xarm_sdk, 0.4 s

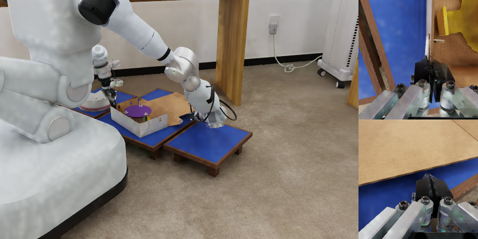R 578 -179 116, 50 75 -44, 83 -56 0, 0. L 355 135 155, 21 -6 -98, -24 -97 1, 5. Camera -823 -1100 959, 73 51 -46, 58 -82 0
right.set_servo_cartesian([578.4, -179.0, 116.4, -179.5, -64.0, 55.5])
right.set_gripper_position(0)
left.set_servo_cartesian([355.2, 134.7, 155.3, 179.6, -12.6, -13.9])
left.set_gripper_position(43)

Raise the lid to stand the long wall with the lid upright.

right.set_servo_cartesian([586.7, -155.0, 122.9, -179.5, -64.3, 55.5])
left.set_servo_cartesian([351.4, 137.2, 152.7, 179.8, -11.9, -14.1])
left.set_gripper_position(0)
